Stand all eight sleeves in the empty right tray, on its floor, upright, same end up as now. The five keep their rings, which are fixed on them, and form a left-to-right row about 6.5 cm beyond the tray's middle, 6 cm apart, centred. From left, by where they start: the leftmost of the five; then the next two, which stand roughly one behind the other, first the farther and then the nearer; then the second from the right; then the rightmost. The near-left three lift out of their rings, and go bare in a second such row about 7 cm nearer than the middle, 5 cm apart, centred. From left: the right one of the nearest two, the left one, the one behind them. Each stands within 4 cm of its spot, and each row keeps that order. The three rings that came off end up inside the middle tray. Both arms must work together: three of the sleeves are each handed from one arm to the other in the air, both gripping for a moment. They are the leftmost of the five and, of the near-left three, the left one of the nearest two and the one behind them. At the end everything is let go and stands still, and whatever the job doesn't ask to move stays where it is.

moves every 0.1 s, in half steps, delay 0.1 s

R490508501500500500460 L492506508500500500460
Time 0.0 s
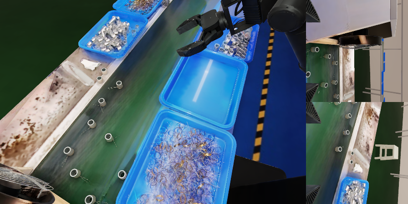C560 R518593367418557506508501600108e633582322 L496592231415526547548500588108e622542169

R481518499500500500460 L482510517500500500460
R464532497500494498460 L467518531499500496460e449550463
R454544497499490494460e482500544 L457522542497500495460e431564456
R448548499500488494468e478498557 L454518555496504493468
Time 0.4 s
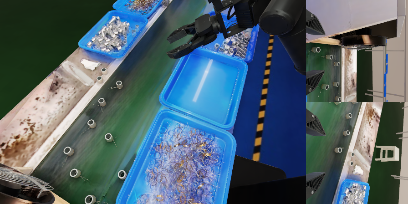C560 R513597367419558504505501600067e631582325 L492596234416529545547500588066e616549167

R446546497502486493478 L452518554496504491478
R447548495500486492489 L449514550496502493490
R446548497500486492500 L446514549496502493500e420578510
R446548499502486493500 L447518551496502491500e413576514
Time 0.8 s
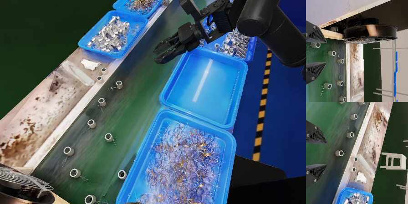C560 R503607367422562496496501600041e625582335 L483602244419538545548500587041e604564167

R446548497502486493500 L447518551494502491500
R445548496500486492500 L449518552496502491500
R446546497502486493500 L447516551496500493500
R444546500502486493500 L446518549494500491500
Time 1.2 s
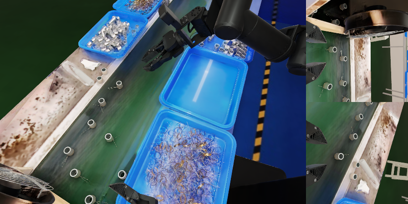C560 R492617366426566489487501599041e616581343 L473608253423547544549500587041e587578173

R448548497502486491500 L449518550496502491500e408544544
R448542499502486493500 L447516551496502491500e406536543
R452540498503488495500 L448522546493502489500
R461534502501492496500 L447518551496500491500
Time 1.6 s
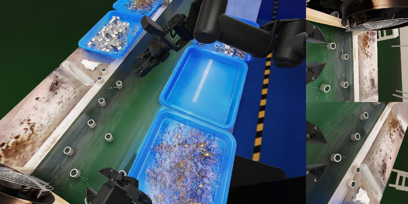C560 R482627366430570483477500597041e606580349 L464614262428555542550500587041e571586183

R469528500 L448520548496500491500
R478516502 L450524548496502491500e417508546
R483512498 L448524546494502491500e417500538
R491506498 L447528543494500493500
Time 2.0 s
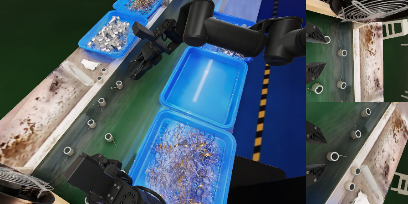C560 R476632366432571482475501597041e600579350 L454620271432562540550499586041e556590194

R498502499 L451526542
L472518528e460494506
L476516519e464492495
L472520513
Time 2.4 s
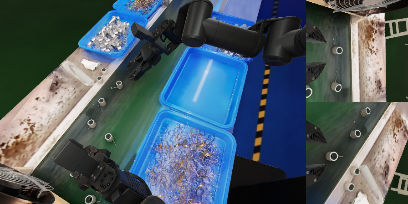C560 R476632366432571481475501597041e599580350 L447624278434564539550499587041e546589199

L475520517
L485512512
L488508511e475492492
L488508511e472490489
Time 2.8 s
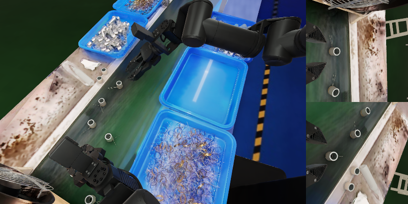C560 R476632366432571482475501597041e599580350 L443628281434564539550499587041e542588199

L485510504
L489508505
L491506504
L491506506
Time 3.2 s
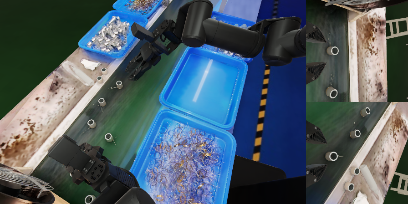C560 R476632366432571482475501597041e599580350 L441630282434564539550500587041e538587198

L491506506e477492491
L494504508e477490489
L492502500
hold
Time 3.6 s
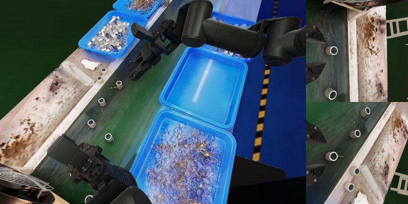C560 R476632366432571482475501597041e599580350 L439631282434564539550499587041e536586197

hold
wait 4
R491508498 L492508502
R484516496 L485514504
R471528493 L471526509
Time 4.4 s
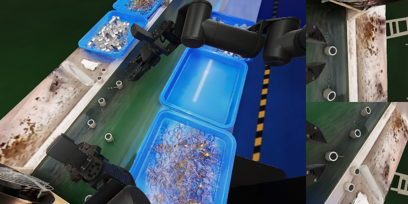C560 R475633365432571482475501597041e598580349 L438632283434564538550500587041e534585198

R465532492 L467530515
R473524492 L476522512e471488509
R476518496 L483518513e472488505
R477518498 L479518507
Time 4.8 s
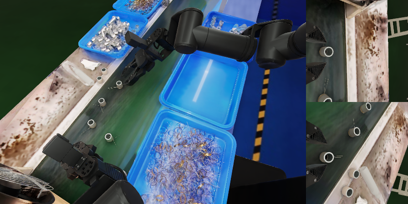C560 R469639364432571482475501597041e593580348 L433637285434564539550499587041e530584200

R480518495 L482518509
R487512497 L488510509
R489508499 L492506510
R490508501 L492506510
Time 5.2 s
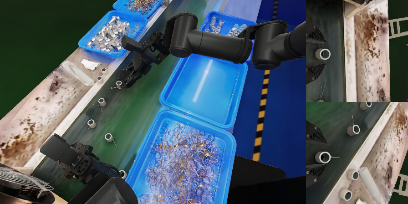C560 R466642363432571481475501597041e589580347 L429640286434564538550500587041e527582201

R489508499 L494508510e482490501
R489508499 L494506510e481490499
R492504500 L492506502
R492504500 L493504504
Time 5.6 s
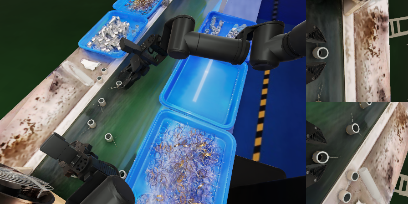C560 R464644363432571481475501597041e587580346 L428642287434564538550500587041e525581202

R492506500 L496506507
R494504500 L498502509
L501500506
R499498502502500500474 L501500504500502500474
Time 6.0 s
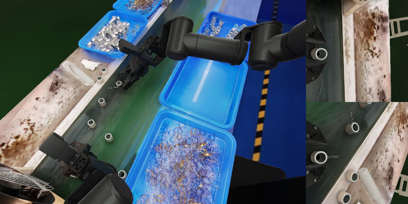C560 R463645362432571481475501597041e586580346 L427643287434564538550500587041e524581203

R500498502502500500474 L501500504500502500474
R498498500500500500481 L500500502500500500481
R500500502500500500491 L500500502500500500491
R500500502500500500491 L500500502500500500491
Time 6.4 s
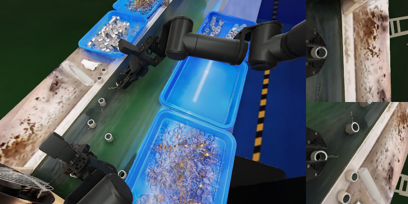C560 R463645363432571482475500597025e586580346 L427643288434564539550500586024e524581203

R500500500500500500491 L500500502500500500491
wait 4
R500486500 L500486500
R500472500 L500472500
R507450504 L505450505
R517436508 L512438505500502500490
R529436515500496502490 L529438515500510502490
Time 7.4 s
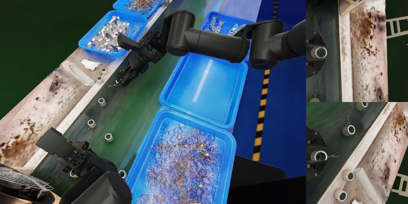C560 R464638362432571482474501597025e588580347 L428636289434565539551500586024e523580202

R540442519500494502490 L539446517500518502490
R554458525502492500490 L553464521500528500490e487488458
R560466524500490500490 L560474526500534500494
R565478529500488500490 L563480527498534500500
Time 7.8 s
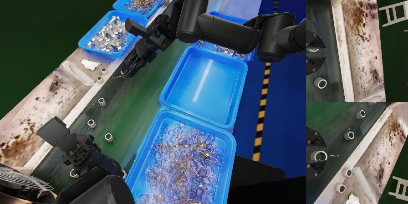C560 R473627365433571478469501595025e595578353 L437626293441564549563499578015e522579197

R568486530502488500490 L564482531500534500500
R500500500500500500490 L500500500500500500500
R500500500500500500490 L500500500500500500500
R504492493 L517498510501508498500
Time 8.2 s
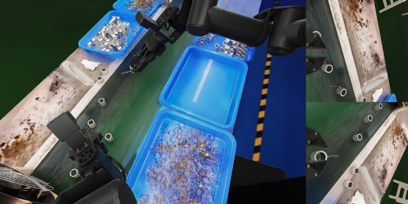C560 R480625368434571474465501594025e602575356 L444624297447564556572500569015e520577192

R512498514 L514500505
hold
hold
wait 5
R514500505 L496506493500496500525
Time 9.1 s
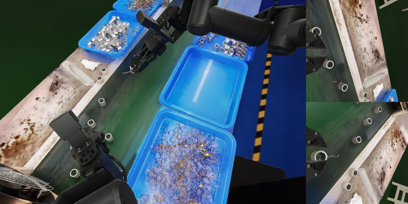C560 R481625368434571474464501593025e603575357 L445624298449564557574499567015e520577192

R525500508 L492512486500492498525
R548502517 L485526475497480497519
R561502521 L482534470495470495506
R571504525500496498490 L489538474494472491500
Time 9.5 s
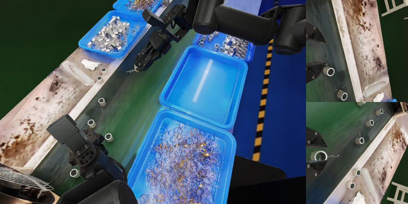C560 R487624371434570473463501593025e609574357 L442627294444566551567500574038e522578193

R571504525500492498490 L489534474496474491500
R571504527502488500490 L488526476497478495500
R571506527502486500490 L491526482499482494500
R573508529501488498490 L495518487499488496500
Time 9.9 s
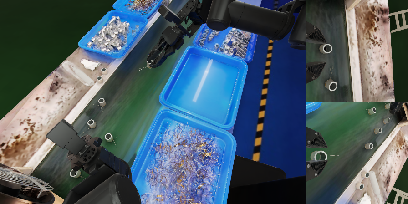C560 R500624375436570468456500590025e620570359 L440632289440570539554500584039e525581198

R573508529500488498490 L496514491500494498500
R573506527500488498490 L499508496
R572508529501488498490 L501504498
R571506527500486498490 Le491494490
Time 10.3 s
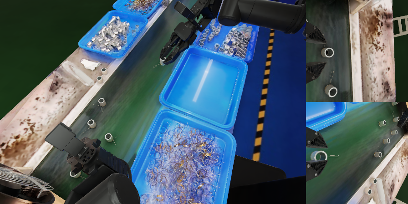C560 R514624380440570462447500585025e628565360 L439634287439571536551500586039e526582199

R572506529500486498490 Le491494490
R572504529502488500490 L497502497
R571504527502488500490
R571506527500488498490
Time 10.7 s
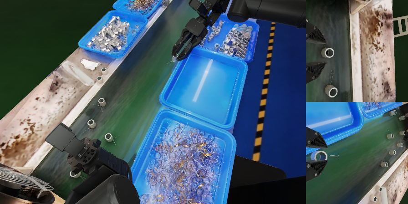C560 R528624384444570456438499578025e633561361 L439634287439570536551500586039e525581198

R570506530500488498490
R570508530500488498490
R569512528500488498490
R567516526500488500490 Le491494490
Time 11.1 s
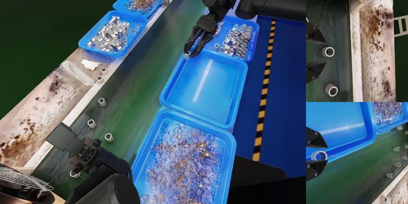C560 R542625389450571450430500571025e635559362 L439634287439571536551500586039e525581198

R565520527500488500490 Le489494490
R536514518 L495498497
R526518514500498500490
R530524511500496500490
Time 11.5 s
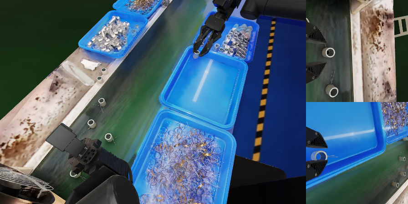C560 R553628393453571447425500566025e634558363 L439635287439571536551500586039e524580198

R527524510
R516522506
R514524505e488496511
R513526501e488494511
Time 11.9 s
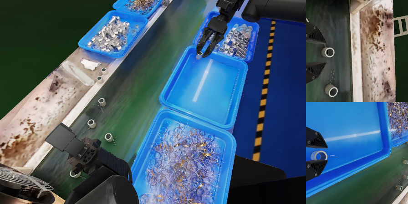C560 R557632395454571446424499565025e632559364 L439634287439571536551500586039e524580197

R511518501
R504514499
R500512500
R500516500
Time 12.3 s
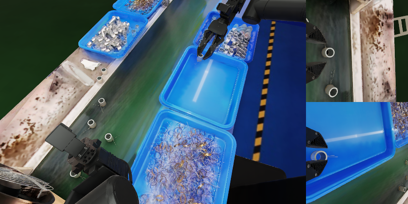C560 R559635396454571446424500565025e631558365 L439634287439571536551500586039e524580197

R500516498
R499512496 Le492494494
R499512496 Le492494492
R501514496
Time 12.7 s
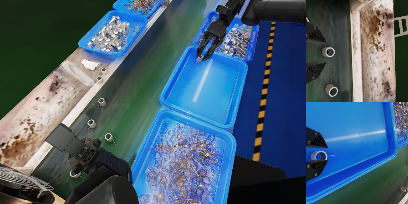C560 R559637396454571446424500565025e629559365 L439634287439571536550500586039e523580197

R501510496500498500516e493498506
R500506498500498500516e496494507
R500502500500500498513
R500504498500500498505
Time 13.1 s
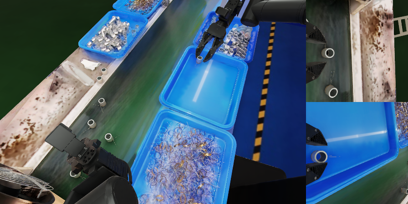C560 R559638396454571446423500564036e628559366 L439634287439571536551500586039e523579197

R501502498
hold
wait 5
L493508504
L487516507
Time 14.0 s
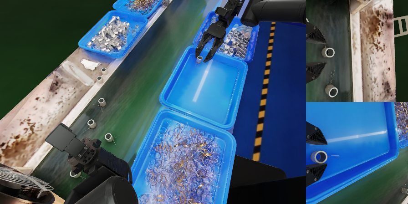C560 R559639395455571446423500564039e628559366 L439635287439571536550500586039e522579197

L485520512
L486520516
L485518514
L490512511
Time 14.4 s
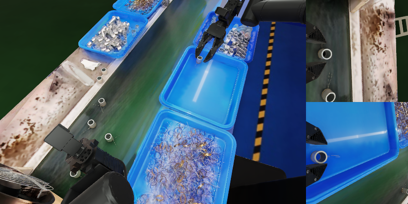C560 R559639395455571446423500564039e628559366 L435639288439571535550500586039e521579199

L492508508
L494508510
L495508512
L494508510
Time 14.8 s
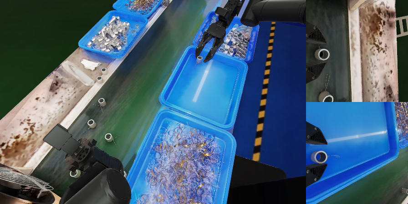C560 R559639395455571446423500564039e628559366 L433641289439571535550500587039e520578201

L494506510
L494506510
L498504509e490494501
L501500506e491494496
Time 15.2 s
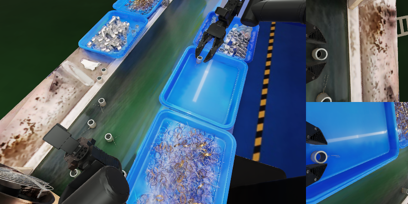C560 R559639395455571446423500564039e628559366 L432643291439571536550500586039e519578203

L500500498499500502476
L500500500500500500476
L502500501500500500482
L502500501500500500492
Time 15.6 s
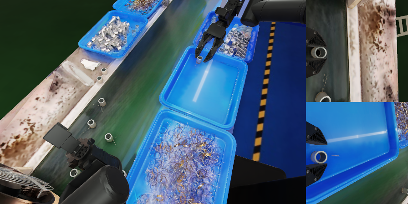C560 R559639395455571446423500564039e628558366 L432642291439570536550500587024e518577203

L502500501500500500492
L502502500500500500492
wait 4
R500488500 L500488500
R500474500 L500476500
R490454494 L503452503
R481444484 L510436506500502500490
